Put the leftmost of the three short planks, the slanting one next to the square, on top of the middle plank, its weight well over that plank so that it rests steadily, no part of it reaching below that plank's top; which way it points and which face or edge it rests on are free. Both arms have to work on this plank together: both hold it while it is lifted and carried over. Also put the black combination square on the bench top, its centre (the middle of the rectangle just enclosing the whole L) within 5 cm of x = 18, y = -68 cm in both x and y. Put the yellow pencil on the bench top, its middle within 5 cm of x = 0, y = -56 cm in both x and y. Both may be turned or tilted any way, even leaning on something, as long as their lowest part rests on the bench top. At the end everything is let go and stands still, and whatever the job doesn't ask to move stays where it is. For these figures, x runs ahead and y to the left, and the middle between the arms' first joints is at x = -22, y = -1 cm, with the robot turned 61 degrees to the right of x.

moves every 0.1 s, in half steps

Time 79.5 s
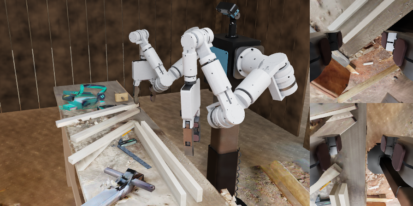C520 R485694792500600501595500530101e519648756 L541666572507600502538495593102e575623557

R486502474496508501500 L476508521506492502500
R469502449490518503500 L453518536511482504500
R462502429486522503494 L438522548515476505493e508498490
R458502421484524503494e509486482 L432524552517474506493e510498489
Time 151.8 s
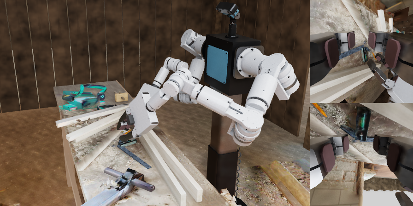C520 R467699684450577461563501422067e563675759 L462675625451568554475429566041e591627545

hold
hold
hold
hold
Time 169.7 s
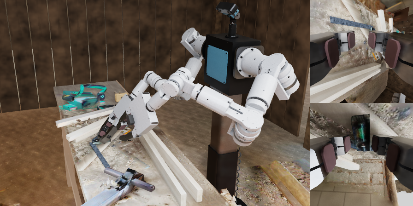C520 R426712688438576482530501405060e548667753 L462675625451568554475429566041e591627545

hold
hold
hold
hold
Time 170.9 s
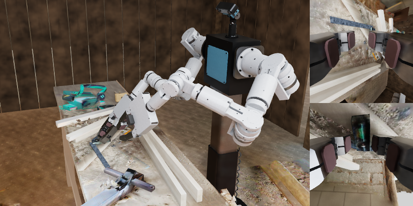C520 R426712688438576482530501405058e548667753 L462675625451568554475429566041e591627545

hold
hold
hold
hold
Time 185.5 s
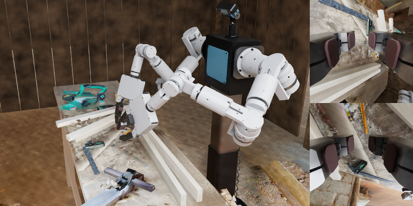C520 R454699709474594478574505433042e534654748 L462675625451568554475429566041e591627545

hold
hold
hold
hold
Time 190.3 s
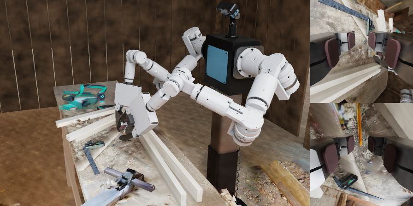C520 R458712709490598484584500446044e531650747 L462675625451568554475429566041e591627545

R502524501
R501516503500500500483
R502512501500500500483
R500508500
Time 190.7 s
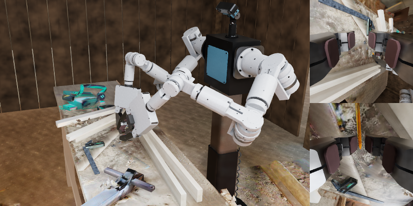C520 R458715709491598484584499446027e531651747 L462675625451568554475429566041e591627545

R500506500
R500504500500500500489
R499504502500500500489
R499504502
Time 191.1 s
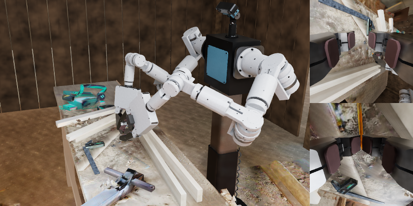C520 R458716709491598484584499446015e532651748 L462675625451568554475429566041e591627545

R500504500
R500504500
hold
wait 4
R498500499499502502500
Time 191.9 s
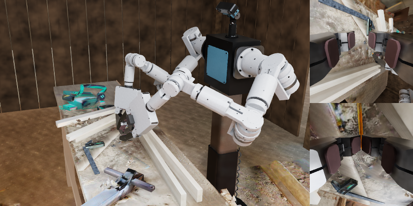C520 R458716709490598483584499445014e532652748 L462675625451568554475429566041e591627545

R496500499497506503500
R494500498496508505500
R492498497496508505500
R495498496494510506500
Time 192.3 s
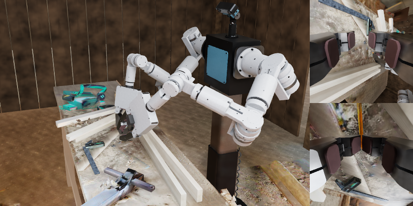C520 R456716709486597481581500441014e535654748 L462675625451568554475429566041e591627545

R495498496491514507500
R495500496490516509500
R493500495490516511500
R495500496490516511500
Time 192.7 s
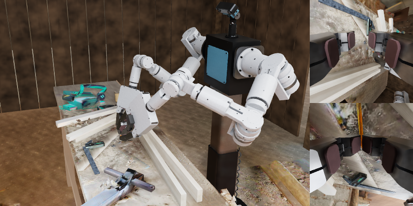C520 R454716708476594477573501432014e541661751 L462675625451568554475429566041e591627545

R496500494488516510500
R496500492488516510500
R498502493490518511500
R498500493492516510500
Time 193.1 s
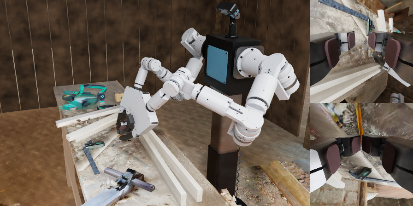C520 R453715706465590473564501423014e550667754 L462675625451568554475429566041e591627545

R499502491493514508500
R500500489494512506500
R500500489494510506500
R499500485496508505500
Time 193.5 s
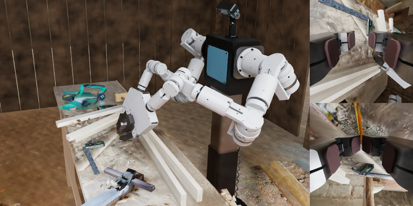C520 R452715704458586472557501418014e556671756 L462675625451568554475429566041e591627545

R500500483499508504500
R499498478499508504500
R501498475499506504500
R499500472497506503500
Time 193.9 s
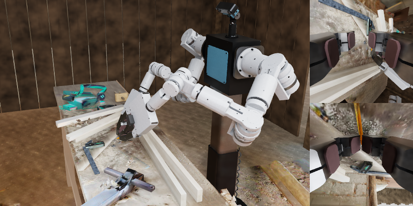C520 R451715699454585473552501415014e557672756 L462675625451568554475429566041e591627545

R500500470497506503500
R502500471499506504500
R500500470499506502500
R500498470499506502500
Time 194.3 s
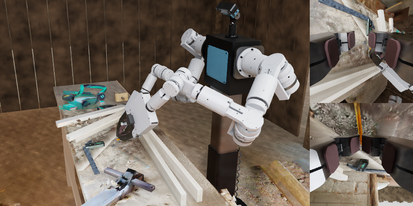C520 R452715694452584474548501413014e557672757 L462675625451568554475429566041e591627545

R500500500500500500500
R500500500500500500500
R498500495498506499500
R496500492497506501500
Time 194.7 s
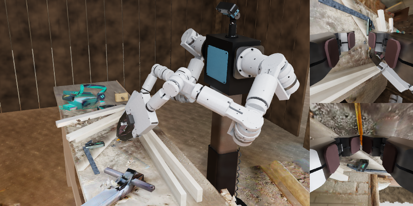C520 R452715694452584475549501413014e556672757 L462675625451568554475429566041e591627545

R500498500
R497492497
R500498500
hold
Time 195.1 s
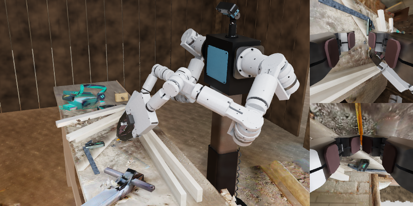C520 R452715695452584474548501412014e557673758 L462675625451568554475429566041e591627545

hold
R500496500
R501496498
R500496494
R499496491
R498498487497502501500
R500500483e506496494
R500498481
